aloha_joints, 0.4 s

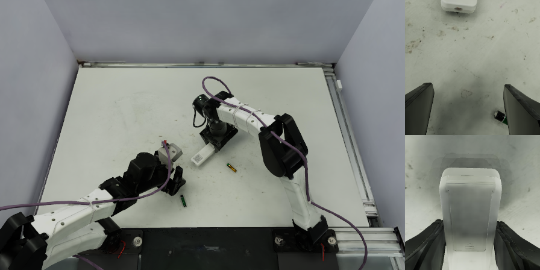R joints 40 130 105 -65 10 84, 335 -26 30, 12 -12 -99, -71 -70 0, 36. L joints -42 56 18 3 6 -7, 199 102 73, 55 -62 -56, -67 -73 15, 60. Camera -159 13 945, 51 0 -86, -1 -100 -1
[-0.734, 0.980, 0.322, 0.055, 0.107, -0.124, 0.66, 0.690, 2.267, 1.832, -1.132, 0.167, 1.470, 0.40]

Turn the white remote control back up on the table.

[-0.771, 1.179, 0.282, 0.439, 0.028, -0.024, 0.67, 0.690, 2.267, 1.824, -1.132, 0.162, 1.471, 0.00]
